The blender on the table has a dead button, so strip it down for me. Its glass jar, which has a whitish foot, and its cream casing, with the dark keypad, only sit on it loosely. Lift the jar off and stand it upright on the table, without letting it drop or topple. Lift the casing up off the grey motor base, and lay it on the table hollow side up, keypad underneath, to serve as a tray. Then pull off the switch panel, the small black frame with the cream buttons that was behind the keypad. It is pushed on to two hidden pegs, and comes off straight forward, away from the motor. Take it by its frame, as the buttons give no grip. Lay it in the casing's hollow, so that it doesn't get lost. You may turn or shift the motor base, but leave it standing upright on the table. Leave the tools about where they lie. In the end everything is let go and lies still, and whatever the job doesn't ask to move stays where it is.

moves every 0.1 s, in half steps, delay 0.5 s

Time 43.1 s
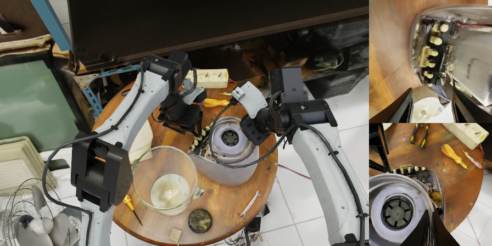C564 R534675328463587533568501574006 L503693331537591479581458460048

R489494487501482502495 L504508499
R491500487499488502495
R493506488496490501495
R493512486496490501495
R494518484494490500495
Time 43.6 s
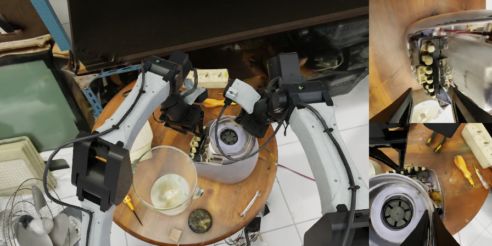C564 R531675330456587523547500588006 L504694331538590479581456460048

R494524484492492500495
R496524484492492500495
R496524482492492500495
R496524482492492500495
R496524482492492500495
R496524482492492500495
R496524482492492500495
R496524482492492500495
R496524482492492500495
R496524482492492500495
R496524482492492500495 L502502494500492500500
R496524482492492500495 L503506488500484500500
R496524482492492500495 L510514484502476501500
R496524482492492500495 L519502491509472498500
R496524482492492500495 L526494505516476494500
R496524482492492500495 L525496515519480492500
R496524482492492500495 L519494522518486494500
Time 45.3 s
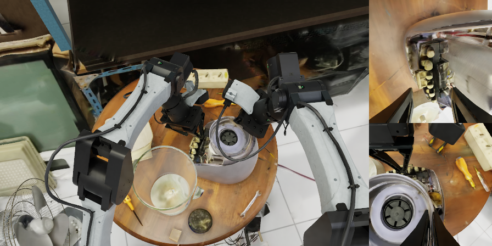C564 R531675330455586523546500589006 L504699329537589476582456464048

R496524482492492500495 L515496521516490494500
R496524482492492500495 L515492521516494496500
R496524482492492500495 L512494516514496495500
R496524482492492500495 L508488517513498497500
R496524484492492500495 L506490516513498497500
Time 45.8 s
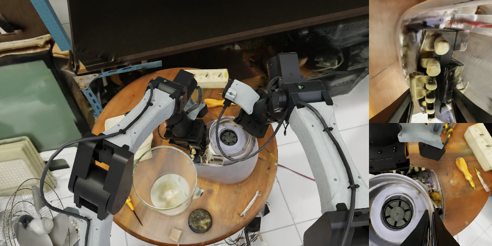C564 R531675330455586523546500589006 L506706324539590478586456475048

R496524482492492500495 L507492514511498497500
R496524482492492500495 L508496510511498499500
R496524482492492500495 L508498510509498498500
R496524484492492500495 L505494512509498498500
R496524482492492500495 L503492513509498498500
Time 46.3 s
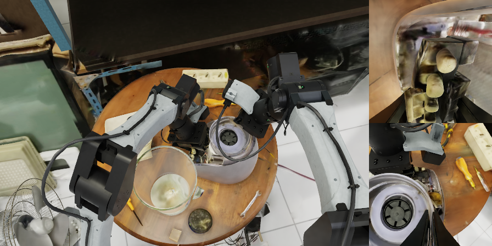C564 R531675330455586523546500589006 L508709325540590481586456475048

R496524482492492500495 L503490511509500498500
R496524482492492500495 L503488511509500498500
R496524482492492500495 L503488511508500500500
R496524482492492500495 L504488509506500500500
R496524484492492500495 L502488509506500500500
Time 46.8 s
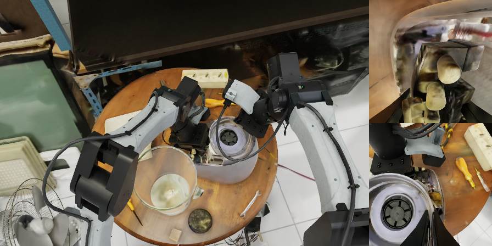C564 R531675330455586523546500589006 L509710325541590482586456475048

R496524482492492500495 L502486509506500500500
R496524482492492500495 L502488507
R496524482492492500495 L502488507
R496524482492492500495 L501486504
R496524482492492500495 L501488504
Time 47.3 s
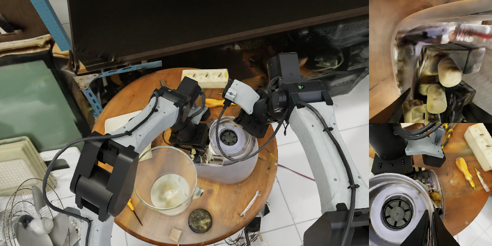C564 R531675330455586523546500589006 L509711325540590483586456474048

R496524482492492500495 L501488504
R496524482492492500495 L501494502
R496524482492492500495
R496524482492492500495
R496524482492492500495
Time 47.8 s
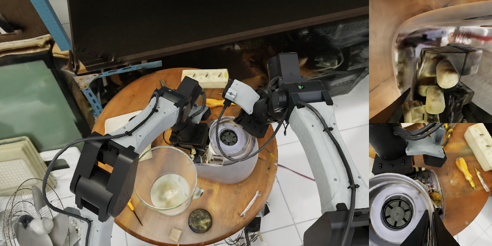C564 R531675330455586523546500589006 L509710326540590485586457473048

R496524482492492500495 L499500502500500500460
R496524484492492500495 L500500500500500500460
R496524482492492498495 L496504501499498502465
R496524482492492498495 L499504498497498497465
R496524482490492497495 L499504498497498497465
R498524483490494497495 L490502499499500504490
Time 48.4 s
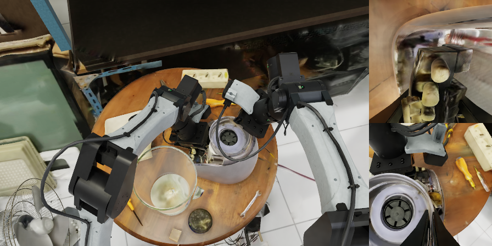C564 R531675330455586523546500589006 L510709326541590485586457473036

R498524483490494497495 L479500503501500511490
R500524484490494497495 L466498510503500519490
R500524484490494497495 L453498514507498527490
R500524484490494497495 L443496518508498533490
R500524484490494497495 L439496521508498533490
R500524484490496497495 L432496521509498536490
R500524484490496497495 L452498518506498524468
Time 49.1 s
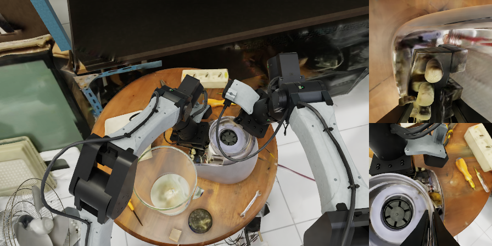C564 R531675330455586523546500589006 L510709326539591486587459472035

R500524484490496497495 L464500509505502520468
R500524484490496497495 L469498506506502518469
R500524484490496497495 L469498508506502518490
R500524484490496497495 L468496510506502518490
R500524484490496497495 L468496510506502518490
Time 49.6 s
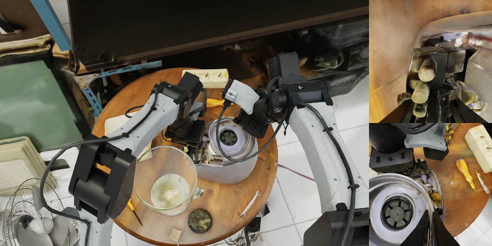C564 R530675330454586523545500589006 L502708329525596491592473472032

R500524484490496497495 L473496509506504516490
R502524484490496497495 L480496507505504512490
R500524484490496497495 L484496506504504509490
R500524484490496497495 L486496507502502507490
R500524484490496497495 L488496505502502507490
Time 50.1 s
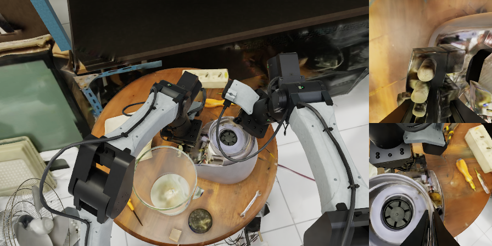C564 R530675330454586523545500589006 L499708329518598493594481472032

R500524484490496497495 L488496505502502507490
R500524484490496497495 L490496506
R500524484490496497495 L493498502
R500524484490496497495 L496502501
R500524484490496497495 L498504499
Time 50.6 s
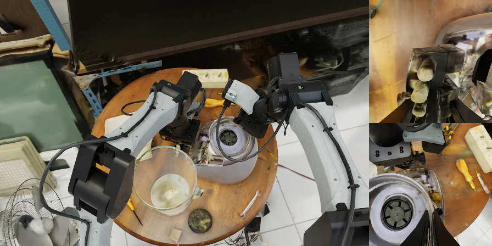C564 R530675330454586523545500589006 L498708330515599493594484471032

R500524484490496497495
R500524484490496497495
R500524484490496497495
R500524484490496497495
R500524484490496497495
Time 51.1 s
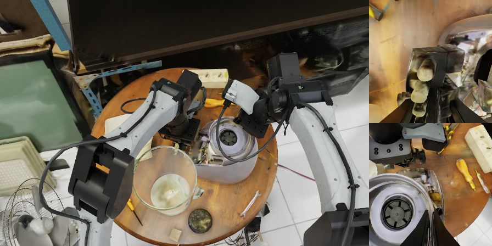C564 R530675330454586523545500589006 L497707330513599494594486470032

R500524484490496497495
R500524484490496497495
R500524484490496497495
R500524484490496497495
R500524484490496497495
R500524484490496497530 L500482500
R500524484490496497530 L500460500
R500520485490496497521 L486438513501492496490
R500504494 L471428523502484492490
R500498494 L466444518500484494490
R505472495 L452434527503476490490
R510446492 L446420533504472485490
R512432493 L436420533507468483490
R510428494 L426428530508466486490
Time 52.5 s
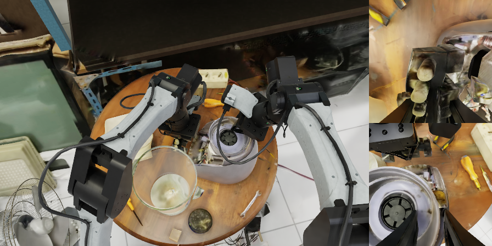C564 R531678328454587520542501591034 L495700333514599496595486472032

R511442490 L432442515506470487490
R511450490 L435456504504472486490
R510454492 L434464499504472486490
R508460494 L442472493503476488490
R505462495 L442490483501476488490
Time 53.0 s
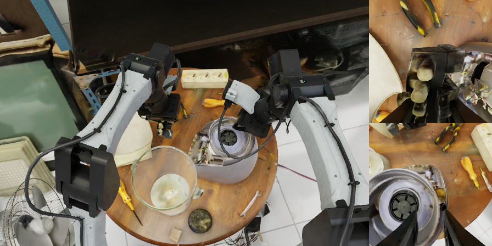C564 R532671328455588518541503591034 L481691342519598502598481490032

R505466495 L451502475501478488490
R505468497 L465504476501482488490
R504476499 L472500482503482488490
R502482501 L483498487505486489490
R499484502 L486500484505486489490
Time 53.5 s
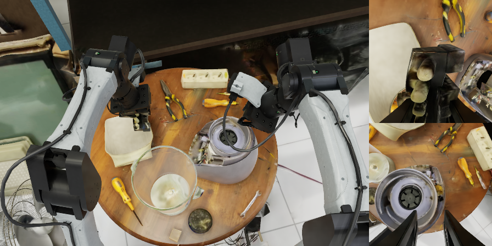C564 R533664327456588517541503591034 L465688343522597505597478509032

R501484504503502503500 L490498485505488489490
R501484504505504503500 L493496488504490491490
R501484504505502503500 L498494491506492491490
R498490501 L498494491504492491490
R498490501 L499494489504492491490
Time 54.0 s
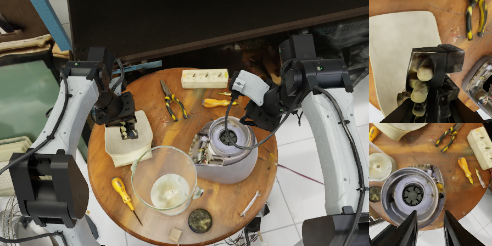C564 R534662326456588516541504591034 L457692338525597504595475520032

R496490501 L496494491504492493490
R496490501 L499494489504494493490
R498490501 L504492493506496493490
R498492501 L507488496506496493490
R498492501 L509486498505498495490
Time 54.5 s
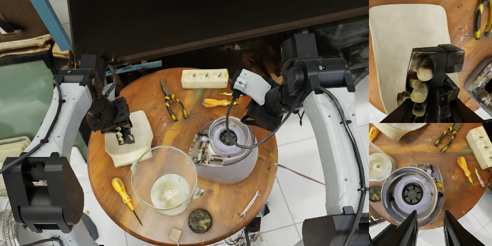C564 R534661326456588517542504591034 L454694336527596504593473525031

R500494500 L509484498505498495490
R500496500 L509486498505498495490
L507486498505498495490
L507488498505498495490
L505492497
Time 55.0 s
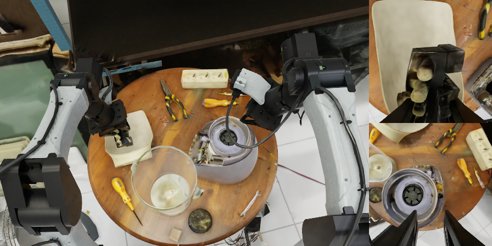C564 R534661326455588517542504591034 L453695335528596504592472527031

hold
hold
hold
hold
hold
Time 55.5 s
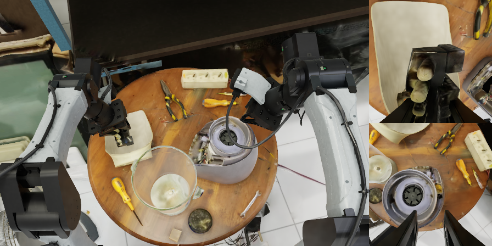C564 R534660326455587518542503591034 L453693335529595507591470527031

L499520502
L501540502
L501550504
L502552509
L500550515
L502552515
L503550513
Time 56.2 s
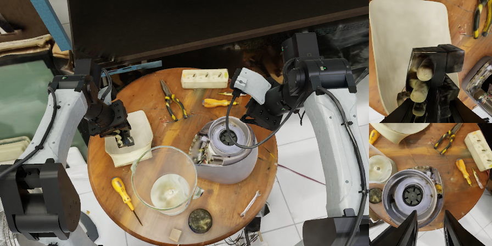C564 R534660326455587518542503591034 L454695334530595507591469528031

L501550511
L502544509498502501490
L502540507
L503532505496502501524
L501526502496502501524
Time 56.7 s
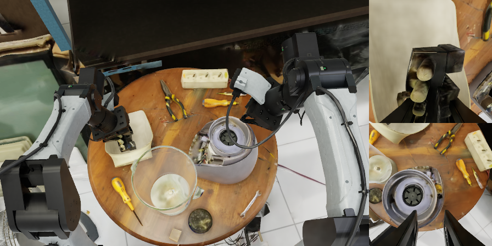C564 R534660326455587518542503591034 L454703334530595508591469528031

L501522502496502501521
L500520500
L501520498494502500500
L502522499494502500500
L502518499
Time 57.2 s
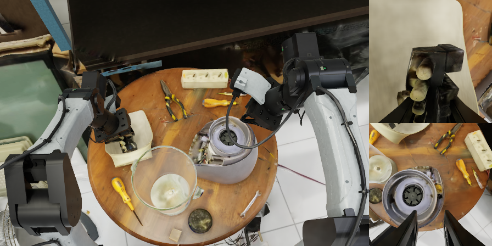C564 R534660326455587518542503591034 L454706335530595509591469527053

L494468498
L486416498
L484388500
L483380493
L484396481
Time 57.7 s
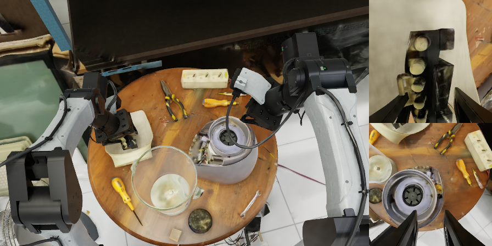C564 R534660326455587518542503591034 L454709335530595506591469528053

L488412476
L494440476
L495460478
L498472483
L499474489
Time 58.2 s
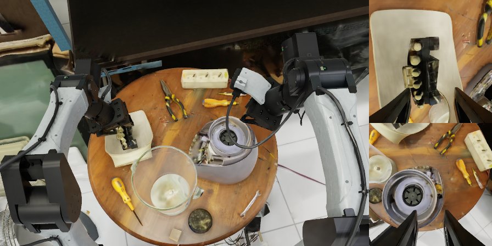C564 R534660326455587518542503591034 L452694338530595508591469528053

L497474495
L497472495506502500500
L497474497506502500500
L498480499
L499490502
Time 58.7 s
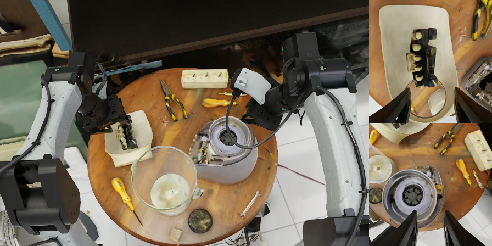C564 R534660326455587518542503591034 L451690336530595505591470529053

hold
L500504500
L499504502
L499504502
L499504502
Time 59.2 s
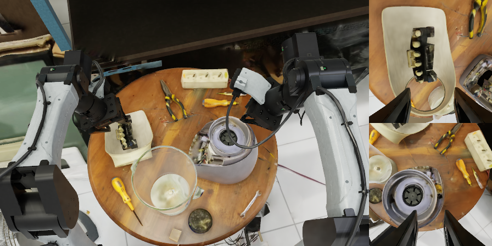C564 R534660326455587518542503591034 L451686335530595507591469527053

L499504502
L499504502
L499504502
hold
hold
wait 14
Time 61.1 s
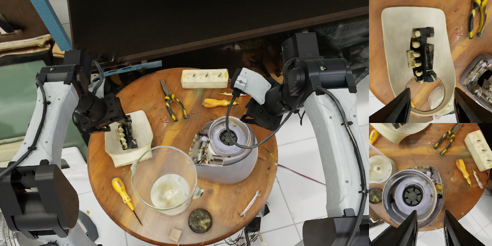C564 R534660326455587518542503591034 L451687335530595507591469527053

hold
hold
hold
hold
hold
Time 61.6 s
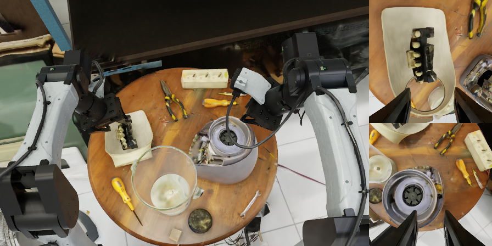C564 R534660326455587518542503591034 L451687335530595507591469527053

done
